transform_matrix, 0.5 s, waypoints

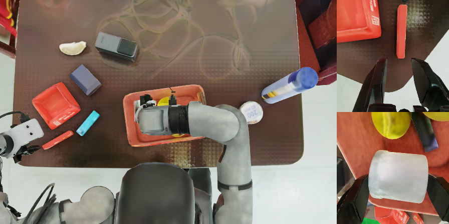R 238 61 98, 25 13 -96, -97 -2 -26, 65. L 138 371 89, 7 -23 -97, -85 -52 6, 30. Camera 144 4 849, 12 -1 -99, 3 -100 1
right matrix: 0.057 -0.967 0.250 0.238 -0.991 -0.025 0.130 0.061 -0.119 -0.255 -0.959 0.098; gripper: 0.065
left matrix: 0.518 -0.852 0.070 0.138 -0.822 -0.520 -0.232 0.371 0.234 0.062 -0.970 0.089; gripper: 0.030

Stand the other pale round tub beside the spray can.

right matrix: 0.054 -0.968 0.246 0.236 -0.990 -0.020 0.139 0.062 -0.129 -0.251 -0.959 0.163; gripper: 0.024
left matrix: 0.523 -0.849 0.074 0.138 -0.821 -0.525 -0.223 0.371 0.229 0.055 -0.972 0.089
